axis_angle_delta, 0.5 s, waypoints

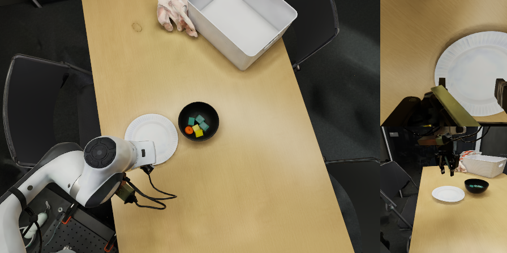R 542 -57 195, 8 -3 -100, 10 99 -2, 57. Camera 569 -243 1078, 18 12 -98, 54 -84 0

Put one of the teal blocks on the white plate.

position: 20.3 -8.1 -3.2; rotation: -0.49 -0.83 -0.28 6.0; gripper: 5.7
